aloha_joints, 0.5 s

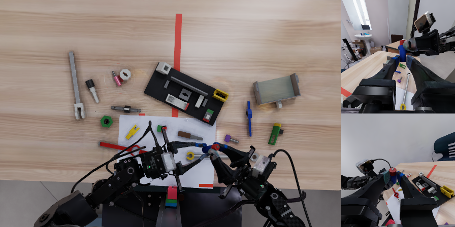R joints -34 55 -18 110 50 31 32, 210 -84 275, 65 75 13, 70 -52 -50, 15. L joints -3 -35 49 103 -18 -22 -20, 204 -66 252, 32 -94 10, -95 -32 0, 16. Camera 222 20 1209, 7 0 -100, 4 -100 0
[-0.049, -0.607, 0.859, 1.796, -0.321, -0.381, -0.345, 0.17, -0.590, 0.961, -0.306, 1.923, 0.873, 0.534, 0.555, 0.16]

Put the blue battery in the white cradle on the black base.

[-0.050, -0.598, 0.860, 1.790, -0.318, -0.374, -0.344, 0.00, -0.587, 0.965, -0.304, 1.918, 0.876, 0.540, 0.553, 0.30]
